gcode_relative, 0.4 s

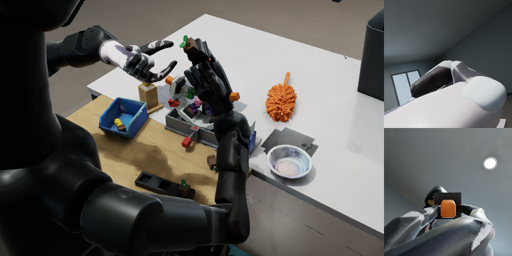R 397 -86 405, -45 -6 89, 64 68 37, 19, tips -14 92 166, -12 129 173, -20 99 121, -39 101 117, -57 106 111. L 331 -52 434, 48 -76 43, -69 -64 -35, 39, tips 8 96 165, 7 155 176, 24 114 117, 31 107 108, 55 106 110. Camera -214 -485 834, 62 44 -65, 57 -82 -2

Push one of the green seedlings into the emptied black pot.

T1 G91 G1 X-0.4 Y1.1 Z1.0 A0.2 B-0.4 C0.3 S0.0
T2 G91 G1 X1.0 Y-0.5 Z0.3 A0.0 B0.0 C0.0 S44.1
